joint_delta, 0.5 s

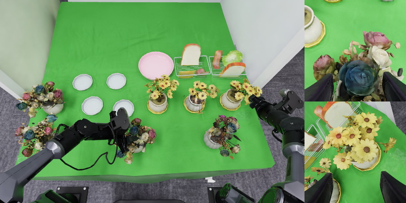R joints -35 74 -47 43 29 -21, 328 -445 219, 74 -9 -67, -51 -72 -46, 54. L joints -27 82 -44 -56 34 82, 248 51 172, 24 -66 -72, -94 -35 0, 56. Camera 12 -13 855, 47 -2 -88, -3 -100 1

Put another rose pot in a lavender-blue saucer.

R556334611369527451508 L497500501497494502501
